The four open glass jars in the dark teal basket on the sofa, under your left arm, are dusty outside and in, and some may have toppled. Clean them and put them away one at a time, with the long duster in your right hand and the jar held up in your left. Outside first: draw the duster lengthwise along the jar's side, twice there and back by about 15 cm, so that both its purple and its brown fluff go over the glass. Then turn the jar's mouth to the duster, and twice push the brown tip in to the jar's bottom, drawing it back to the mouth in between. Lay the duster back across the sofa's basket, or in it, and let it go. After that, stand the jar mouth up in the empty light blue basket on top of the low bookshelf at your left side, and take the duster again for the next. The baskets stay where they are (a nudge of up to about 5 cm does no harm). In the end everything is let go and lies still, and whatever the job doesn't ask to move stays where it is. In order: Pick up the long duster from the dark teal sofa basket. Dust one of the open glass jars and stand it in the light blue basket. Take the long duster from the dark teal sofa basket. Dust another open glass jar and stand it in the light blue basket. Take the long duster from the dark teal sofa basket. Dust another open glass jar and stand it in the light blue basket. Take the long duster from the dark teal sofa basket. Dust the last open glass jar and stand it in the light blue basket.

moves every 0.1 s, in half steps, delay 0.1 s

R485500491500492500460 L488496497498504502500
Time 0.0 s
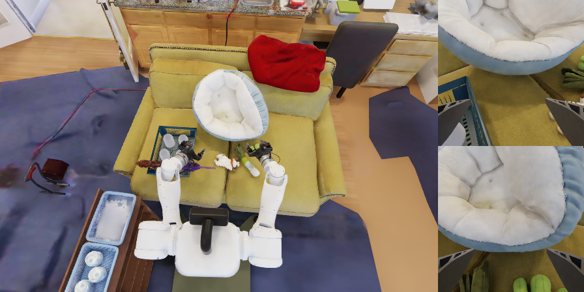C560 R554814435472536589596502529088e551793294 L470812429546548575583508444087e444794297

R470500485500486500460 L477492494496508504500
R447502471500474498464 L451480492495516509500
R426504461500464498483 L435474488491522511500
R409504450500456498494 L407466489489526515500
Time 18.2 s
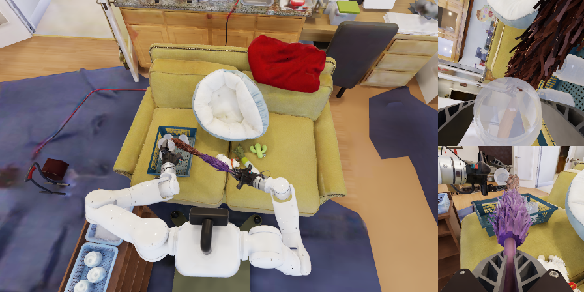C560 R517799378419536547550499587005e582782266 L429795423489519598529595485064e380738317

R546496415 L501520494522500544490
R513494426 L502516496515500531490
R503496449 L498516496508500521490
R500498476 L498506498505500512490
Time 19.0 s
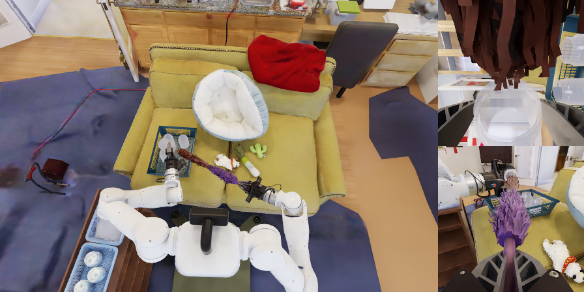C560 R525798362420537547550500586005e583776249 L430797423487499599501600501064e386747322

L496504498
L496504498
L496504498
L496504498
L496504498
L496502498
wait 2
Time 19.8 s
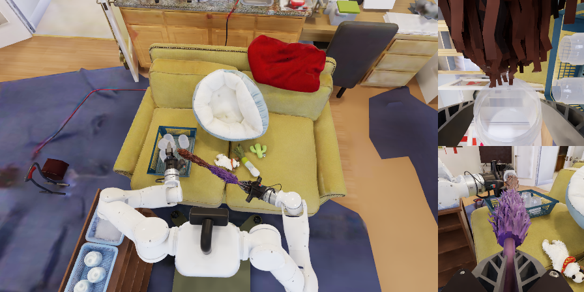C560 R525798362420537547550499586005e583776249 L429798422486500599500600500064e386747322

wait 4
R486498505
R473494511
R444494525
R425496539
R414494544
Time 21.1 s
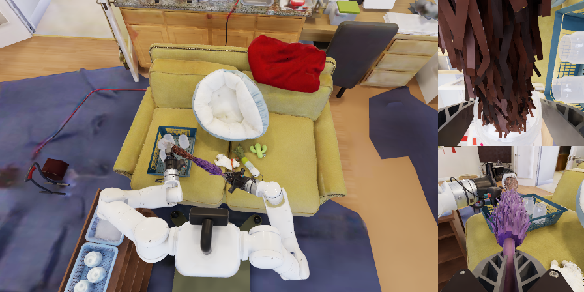C560 R503797375420537547551500586005e579784264 L429798422486500599500600500064e386747322

R462496520
R481500510
R492498503
R511500493 L506500501
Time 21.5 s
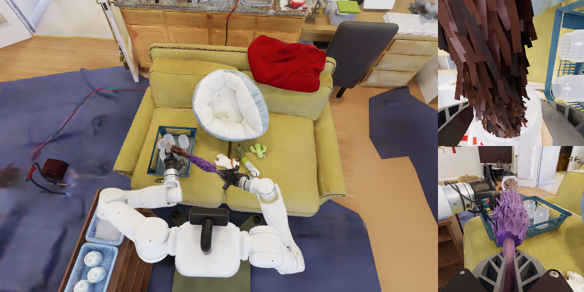C560 R497797378420537547550499586005e577786269 L429798422486500599500600500064e386747322

R525500486 L504500502
R555500467
R576500453
R588502450 L496502500
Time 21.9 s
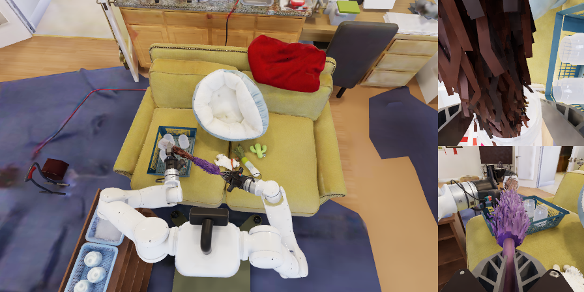C560 R504797374419536547550499587005e580784264 L430797422487499599500600501064e386747322

R588504448 L496502500
R567506460 L496502500
R548508472 L496502500
R511506493 L496502500
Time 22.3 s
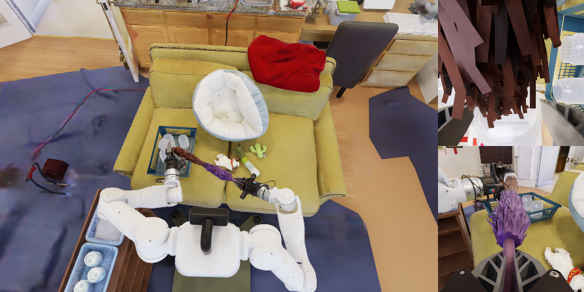C560 R519796366419536547550499587005e583778253 L430797422487500599500600500064e386747322

R487506509
R456502524
R439498534
R423494537
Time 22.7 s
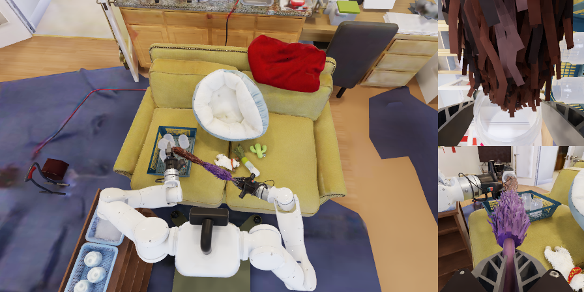C560 R516798368420537547551500586005e583779255 L429798422486500599500600500064e386747322

R419494542e471536559
R429494537e469532553
R439494534
R456498524
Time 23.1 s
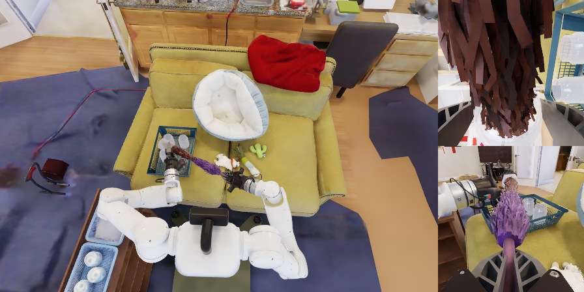C560 R502797376420537547551500586005e579785265 L429798422486500599500600500064e386747322

R467498515
R485498509
R494498505
L506500499
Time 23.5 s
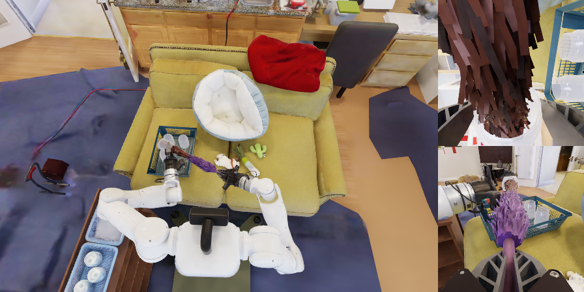C560 R497797378420537547550499586005e576787269 L429798423486500599500600500064e386747322

L506500499
L504500500
L504500500
L504498500
L504498500
L504500498
L504500498
L504500498
R515500491 L504500498
R530500481 L504500498
R563504462
R586504448
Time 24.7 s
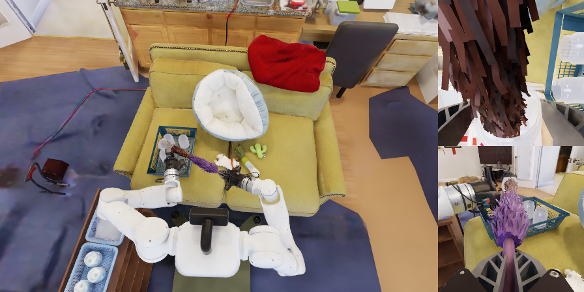C560 R501796376419536547550499586005e578785266 L429797422486500599500600500064e386747322

R609506438
R620506429
R592520447498496498496 L488498495497498492490
R559532466496490498496 L475494490495498486490
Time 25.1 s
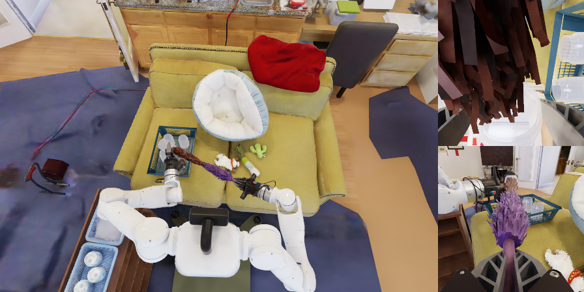C560 R520796365419535547549498587005e583778253 L429798422486500599501600500064e385747321

R527530483496488500496 L452484478494496474490
R512526497498490500496 L435476470493496465490
R473522517500490500496 L416474462490494455490
R445522531500492498496 L406468456489492451490
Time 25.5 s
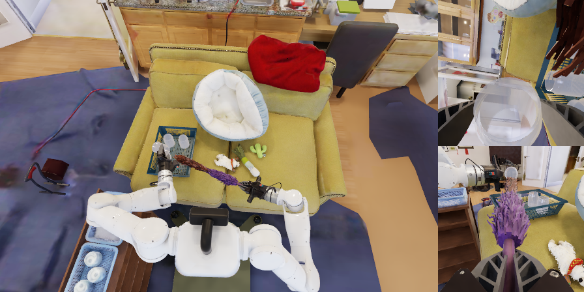C560 R525802363416536540543499590005e585776254 L419796417486510598523597494064e378740312

R429518537500490500496 L399466451489490451490
R429516539500490500496 L399466449491488449490
R430516543498492500496 L398474443491484449490
R429516541500492500496 L398478437491482451490
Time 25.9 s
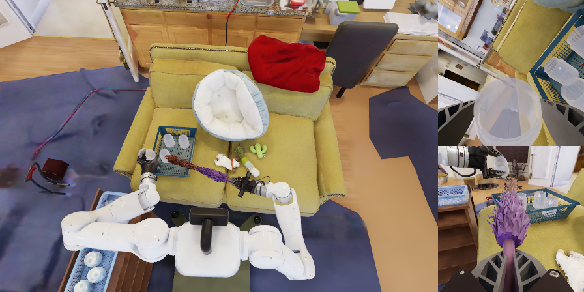C560 R512806370414536536538499593005e584781266 L401792406486525596558580488064e370726289

R410520552500488500496 L399486427494478454490
R391526562500486500496 L396490421494472454490e519434406
R384532567500488502496 L402502415494470456490e525436419
R387540563500488502496 L403510410492468461490
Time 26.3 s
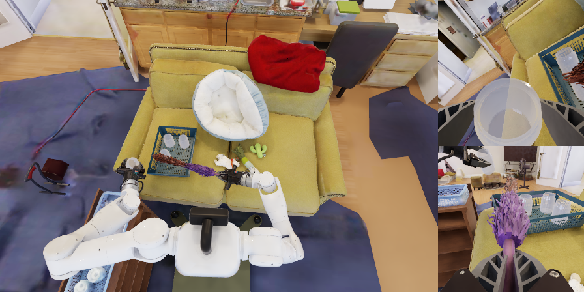C560 R492811382412536529531499595005e576787282 L381791391481536591584554497064e372714267

R412554542500492500496 L405518404490466459490
R434562526 L407514404492466461490
R467558507 L407514406494464460490
R488544499 L403514406494464460490
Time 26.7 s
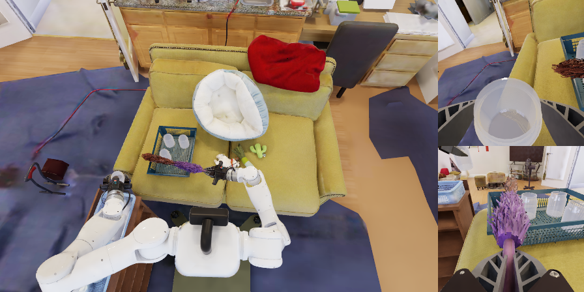C560 R476821390410536526527499596005e566790295 L363795372473549583595526516064e379705252

R500522500 L410510416495468466490
R502510498 L417508423495470470490e529476469
R504506498 L443504447498478478490e519482484
R504506498 L458502464497486488490
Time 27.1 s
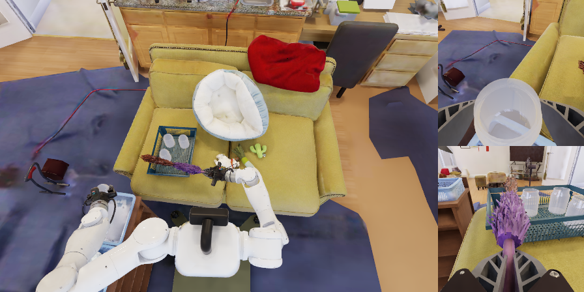C560 R475825390410535526527499596005e564790295 L347798356469560574593503536064e386701244

R504506498 L480500484497494494490
R504506498 L489496495
R502506498
R502504498
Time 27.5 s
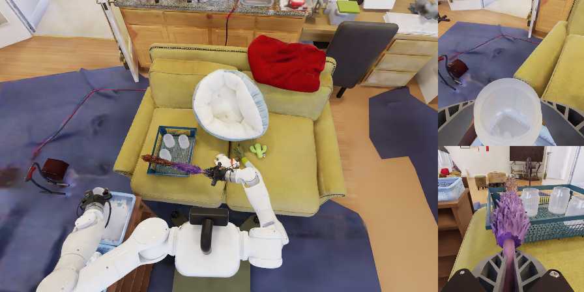C560 R475825390410536526527499596005e564790295 L343798353469562572592500540064e387700243

R502504498
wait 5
R502502500498500500533 L509514493
R502502500498500500533 L519530486
R500498502500500500523 L525564484
R500496502502500500505 L523586488
R512486499 L515598493
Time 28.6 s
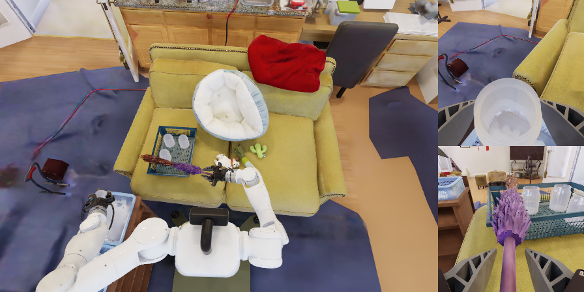C560 R475826389410536525527500596037e564790295 L346806350468561572592500540064e385702245

R524476494 L506598497
R545460490 L504578500
R561450484 L504560500
R553456489 L502534502
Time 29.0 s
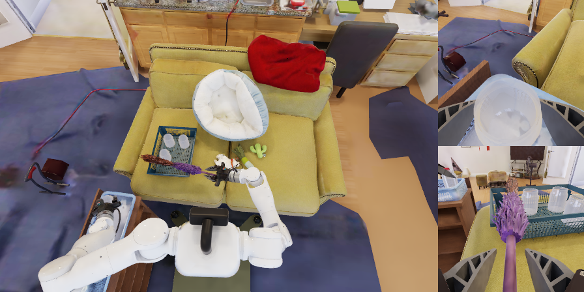C560 R482821387410536525527500596037e568789293 L347823350468562572592500540064e378710253

R537468491 L502520502
R516482495 L500508502
R506492499 L502506502
R498496498 L502504502
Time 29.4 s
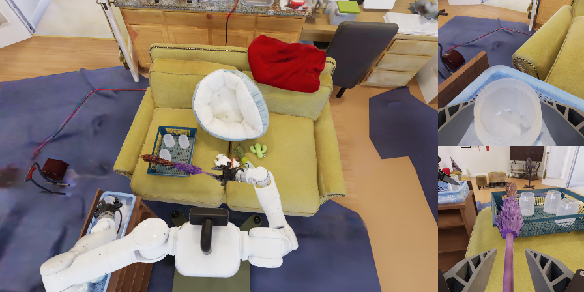C560 R489816386410537525527499596037e573787290 L347827350469562572592500540064e376712256

R498496498
R498496500
R500496500
R500496500
R500496502
R498496502
R498496500
R498494500
R498494502
R498496502
R498496502
R498494502
R498494500
R498494500
R498494502
R498496502
R498496502
R498496502
R498494502
R498494500
R498496500
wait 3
R484506505 L500500500500498500514
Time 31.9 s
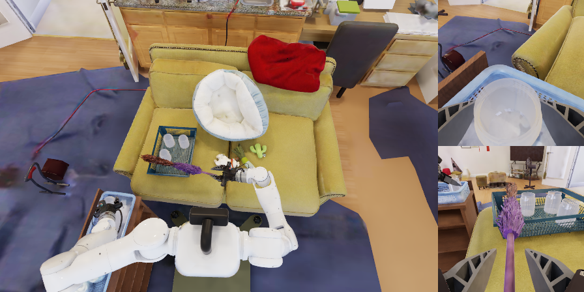C560 R488816386410536525527499596037e573788290 L347827350469562572592500540064e376712256

R469514509500502500500 L500500500500498500513
R443532513498502498500 L502488502502500500510
R427542517498504498500 L502476500
R441540511 L502452498
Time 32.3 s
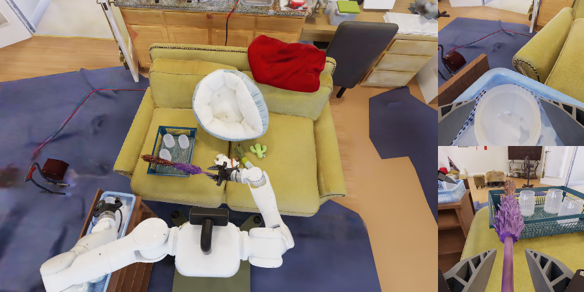C560 R481820388411537527529499596037e569789292 L347825350468561572591500541075e377712255

R464534505 L504436498
R488520505 L502424500
R494506503 L502424498
L500442498
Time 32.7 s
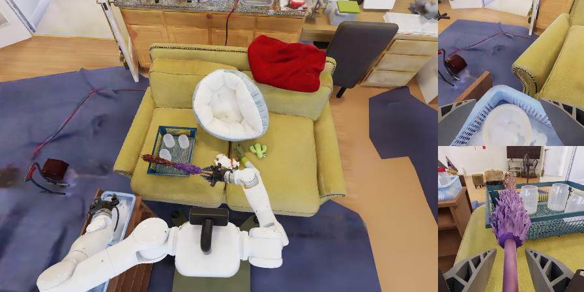C560 R474826389411537527529500596037e564790294 L347813350468561572591500541075e382706248

L500460498
L504482498
L504496498
L504504498
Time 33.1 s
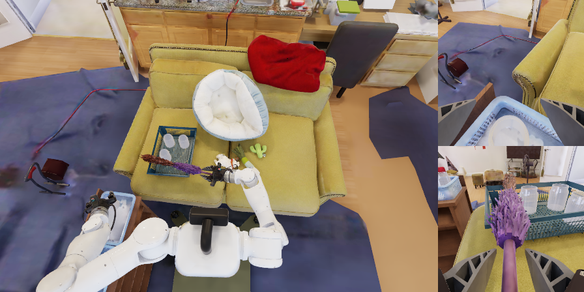C560 R474826390411537527529500596037e564790294 L346805350468561572591500541075e385702244

L502504498
L502504498
L502504498
L502504498
L502502496
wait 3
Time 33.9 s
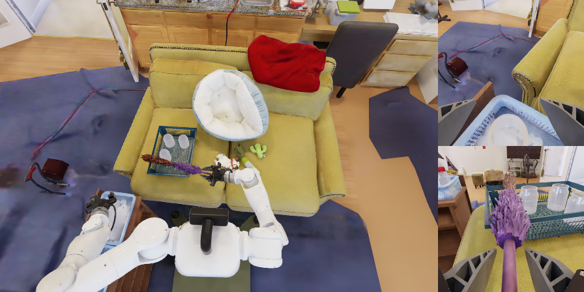C560 R474826390411537527529500596037e564790294 L347806350468561572591500541075e385702244

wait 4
R500500500500500500463 L511500511500498500512
R500500500500500500463 L522498518500498500512
R500500500500500500478 L544496538500496498507
R500500500500500500492 L553494549500494498500
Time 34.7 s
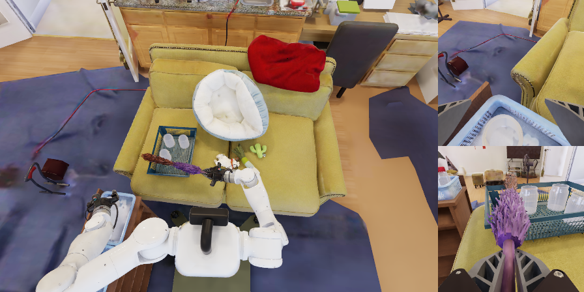C560 R474826390411537527529500596009e564790294 L349806352466562571590500543086e384703245

R502500500500500500494 L572490568502496500500
R502500500500500500494 L579488573502494500500
R506484497500500500495 L590490580502494498500
R512468497 L592488582502492498500
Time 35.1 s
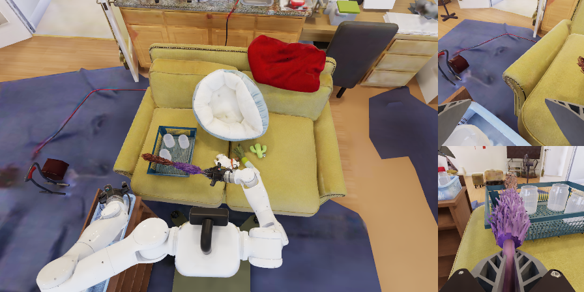C560 R474825390411537527529500596006e564790294 L362804363461562568587501549086e378708253

R531438491 L594490586502492498500
R547416486502502500495 L596492588502494498500
R584426474502512500495 L594496586502494500500
R611448462502518500495 L590498584502494500500
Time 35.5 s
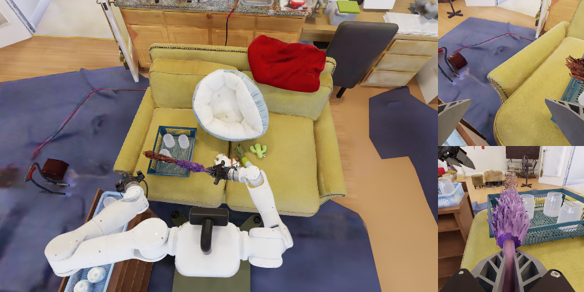C560 R482813388412537529531500595006e570789290 L379804378457563565583501555086e371720275

R631476456500520500495 L590502584502494500500
R630482454500520500495 L588504584504492500500
R630486452498522498495 L588510584502494500500
R630484452498522498495 L588514582502494500500
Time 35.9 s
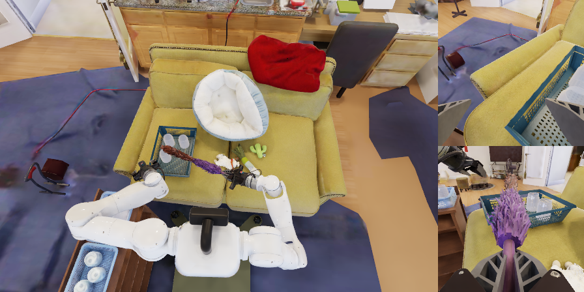C560 R507806380417537541544499590006e580784271 L396805394453562562580500560086e374730304

R630484454500522500495 L584516581502492500500
R630486454500522500496e500468408 L584518579500492500500e579520615
R630486452498522498496 L573522576502492500500e582506603
R630482454498524498496 L563524573502492502500
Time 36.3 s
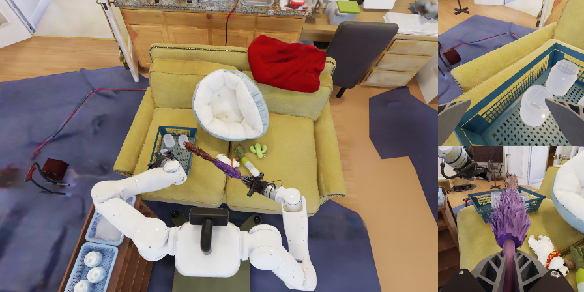C560 R533803371424537554558499582006e583778253 L413809409450563559576500565086e387736327

R617484459500520500496 L540534563502492502500
R605488462500518500496 L523540552502490502500
R578492473498514500496 L501542530500492500500
R554494481498510500496 L494534519e524500516
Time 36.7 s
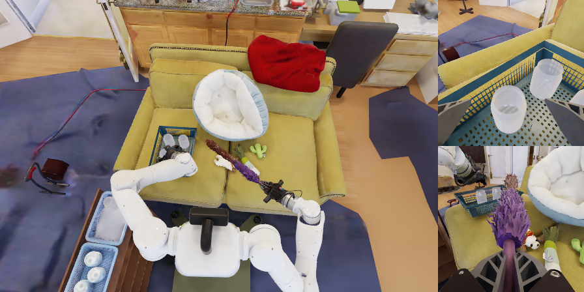C560 R555800363432537563568499573006e581773242 L420816421446562557573500569086e400739339

R525496490 L489518507e511492511
R510498495 L495498507
R500498498 L500494504
hold
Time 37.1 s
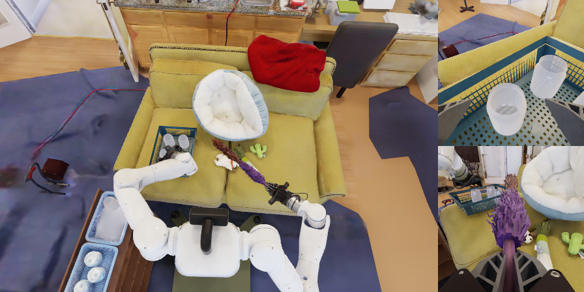C560 R560799362434538565570500571006e581772240 L419820422446562557572500569086e402739341

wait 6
L492516505
L485532511
L473558517
L468576521
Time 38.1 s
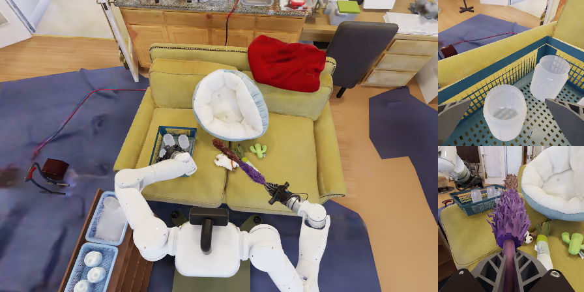C560 R560799362434537565570500571006e581772240 L417823425446562557572499569086e402741341

L469568515
L479552510
L490526505
L498510498
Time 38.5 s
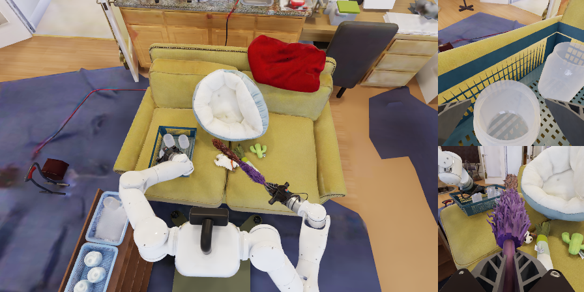C560 R560799362434537565570500571006e581772240 L412834428446562557572499570086e405746341

L502504498
hold
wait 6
L500500500500498500460
L500500500500498500460
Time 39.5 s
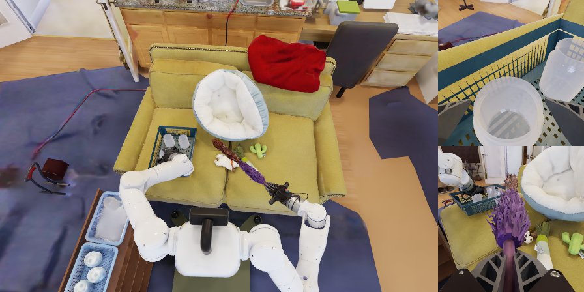C560 R560799362434537565570500571006e581772240 L412835428446562557572499570080e405746341

L500500500500500502460
L498500500500500502460
L498500500500500500460
L498500500500500500460
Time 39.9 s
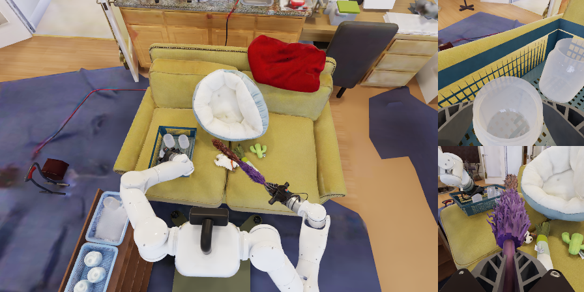C560 R560799362434537565570500571006e581772240 L413835428445562557572500570064e405746341

L498484500
L500468500
L504438502499510510490
L510418501499522516490
